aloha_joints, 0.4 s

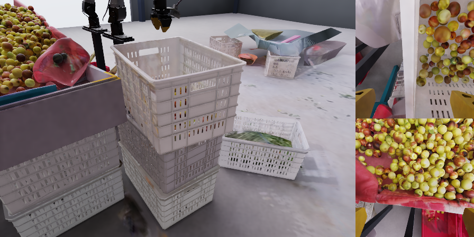R joints -12 76 97 -84 -7 -12, 269 -172 427, 47 2 -88, 4 -100 -1, 94. L joints 111 94 64 -61 1 -55, -96 397 193, 1 -1 -100, 25 97 0, 69. Camera 658 1315 405, -59 -61 -53, -73 69 2
[1.929, 1.642, 1.122, -1.063, 0.016, -0.956, 0.74, -0.209, 1.324, 1.691, -1.469, -0.118, -0.212, 1.00]

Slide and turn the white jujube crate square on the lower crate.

[1.929, 1.670, 1.042, -0.962, 0.015, -0.954, 0.75, -0.209, 1.324, 1.691, -1.469, -0.118, -0.212, 1.00]
